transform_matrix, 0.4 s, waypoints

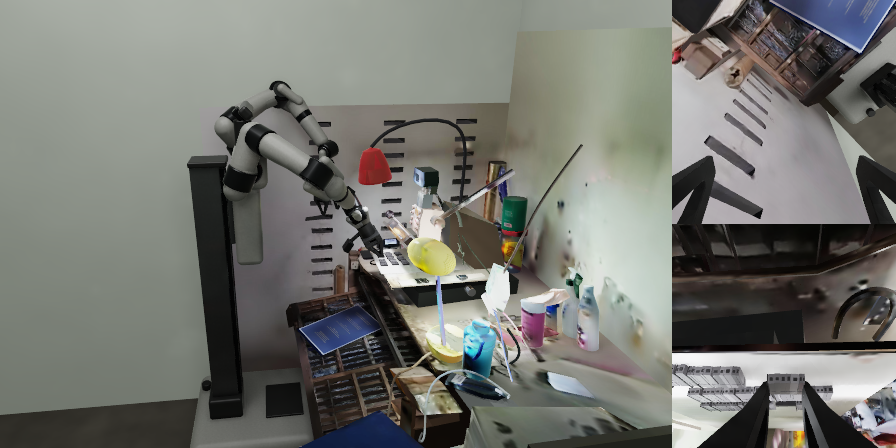R 456 -72 129, 50 -3 -87, 4 100 -1, 20. L 307 176 225, 1 1 -100, -71 -70 -1, 89. Camera 27 -1746 872, 15 93 -34, 99 -16 0
right matrix: -0.867 0.037 0.498 0.456 0.027 0.999 -0.027 -0.072 -0.498 -0.010 -0.867 0.129; gripper: 0.020
left matrix: 0.701 -0.714 0.006 0.307 -0.714 -0.700 0.015 0.176 -0.006 -0.015 -1.000 0.225; gripper: 0.089

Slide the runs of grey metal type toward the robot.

right matrix: -0.866 0.039 0.499 0.456 0.031 0.999 -0.024 -0.073 -0.500 -0.005 -0.866 0.129; gripper: 0.016
